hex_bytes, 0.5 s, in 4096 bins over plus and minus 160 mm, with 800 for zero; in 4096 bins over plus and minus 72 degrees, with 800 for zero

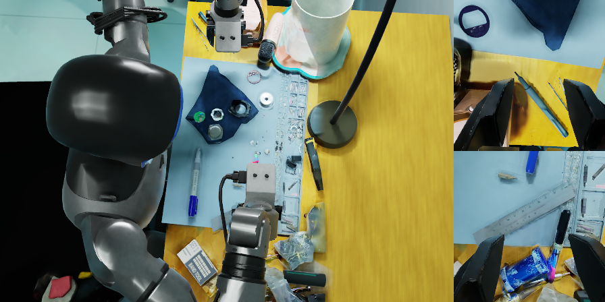R 53 831 115, 0 96 28, 100 1 -6, 54. L -7 842 480, -6 99 -16, -100 -7 -3, 42. Camera 915, 0 96 27, 100 0 0

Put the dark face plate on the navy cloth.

80080080080080080058B9FE53397E817732A457B7
